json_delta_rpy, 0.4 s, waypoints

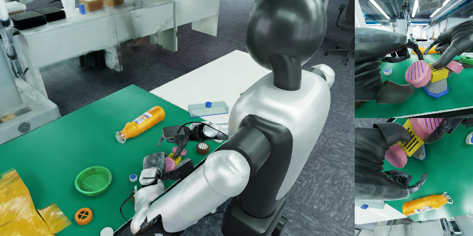R 433 14 90, 10 64 -76, 99 -14 1, 82, tips 36 85 126, 40 165 138, 23 110 67, 1 114 69, -21 114 67. L 374 66 69, 13 -55 -82, -85 36 -38, 57, tips 73 -105 124, 74 -149 141, 47 -101 73, 25 -111 71, 5 -114 70. Camera -179 653 886, 53 -62 -58, -76 -65 0

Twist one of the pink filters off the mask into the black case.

{"right": {"position": {"x": -2.3, "y": -1.9, "z": -6.0}, "rotation": {"roll": -0.6, "pitch": 0.8, "yaw": 0.0}, "grip": 0.84, "thumb": {"thumb_x": 0.1, "thumb_y": 0.4, "thumb_z": -0.1}, "index": {"index_x": 0.0, "index_y": -0.3, "index_z": 0.0}}, "left": {"position": {"x": -0.9, "y": -1.1, "z": 1.2}, "rotation": {"roll": -1.2, "pitch": 8.4, "yaw": 11.8}, "grip": 0.53, "index": {"index_x": -0.1, "index_y": 0.3, "index_z": 0.0}}}
